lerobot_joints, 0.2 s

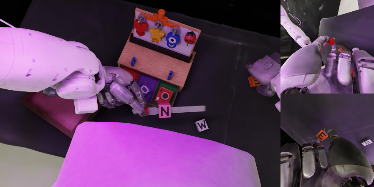R joints 100 -52 -41 88 -115 3 -9, 501 -288 61, 17 -30 -94, -93 -37 -5, 31, tips -49 -75 199, -46 -116 198, -26 -77 97, -6 -78 92, 12 -86 82. L joints 131 -28 -70 115 9 4 -2, 304 44 171, -56 -72 -42, 49 12 -86, 18, tips -45 83 193, -43 113 194, -27 81 95, -5 83 90, 13 89 80. Camera 174 24 794, 27 6 -96, 21 -98 0
{"right_j1.pos": 99.9, "right_j2.pos": -52.2, "right_j3.pos": -41.0, "right_j4.pos": 88.3, "right_j5.pos": -114.5, "right_j6.pos": 3.1, "right_j7.pos": -8.7, "right_grip.pos": 33, "right_thumb_x.pos": -49.0, "right_thumb_y.pos": -75.3, "right_thumb_z.pos": 198.9, "right_index_x.pos": -46.4, "right_index_y.pos": -116.3, "right_index_z.pos": 198.1, "right_middle_x.pos": -26.2, "right_middle_y.pos": -77.0, "right_middle_z.pos": 96.6, "right_ring_x.pos": -6.3, "right_ring_y.pos": -78.5, "right_ring_z.pos": 91.7, "right_little_x.pos": 12.2, "right_little_y.pos": -85.6, "right_little_z.pos": 82.5, "left_j1.pos": 130.8, "left_j2.pos": -28.4, "left_j3.pos": -69.8, "left_j4.pos": 114.8, "left_j5.pos": 8.7, "left_j6.pos": 3.7, "left_j7.pos": -1.8, "left_grip.pos": 19, "left_thumb_x.pos": -44.5, "left_thumb_y.pos": 82.7, "left_thumb_z.pos": 193.0, "left_index_x.pos": -43.4, "left_index_y.pos": 113.0, "left_index_z.pos": 194.0, "left_middle_x.pos": -27.0, "left_middle_y.pos": 80.8, "left_middle_z.pos": 94.5, "left_ring_x.pos": -5.3, "left_ring_y.pos": 82.9, "left_ring_z.pos": 90.2, "left_little_x.pos": 12.6, "left_little_y.pos": 89.0, "left_little_z.pos": 79.6}

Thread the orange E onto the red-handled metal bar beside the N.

{"right_j1.pos": 100.9, "right_j2.pos": -51.6, "right_j3.pos": -41.4, "right_j4.pos": 89.1, "right_j5.pos": -107.9, "right_j6.pos": 1.3, "right_j7.pos": -9.5, "right_grip.pos": 0, "right_thumb_x.pos": -49.0, "right_thumb_y.pos": -75.3, "right_thumb_z.pos": 198.9, "right_index_x.pos": -46.3, "right_index_y.pos": -116.2, "right_index_z.pos": 198.1, "right_middle_x.pos": -26.2, "right_middle_y.pos": -77.0, "right_middle_z.pos": 96.6, "right_ring_x.pos": -6.3, "right_ring_y.pos": -78.5, "right_ring_z.pos": 91.7, "right_little_x.pos": 12.2, "right_little_y.pos": -85.6, "right_little_z.pos": 82.5, "left_j1.pos": 130.8, "left_j2.pos": -28.4, "left_j3.pos": -69.8, "left_j4.pos": 114.8, "left_j5.pos": 8.7, "left_j6.pos": 3.7, "left_j7.pos": -1.8, "left_grip.pos": 0, "left_thumb_x.pos": -44.5, "left_thumb_y.pos": 82.7, "left_thumb_z.pos": 193.0, "left_index_x.pos": -43.2, "left_index_y.pos": 112.6, "left_index_z.pos": 193.8, "left_middle_x.pos": -27.1, "left_middle_y.pos": 80.9, "left_middle_z.pos": 94.4, "left_ring_x.pos": -5.3, "left_ring_y.pos": 82.9, "left_ring_z.pos": 90.2, "left_little_x.pos": 12.6, "left_little_y.pos": 89.0, "left_little_z.pos": 79.6}
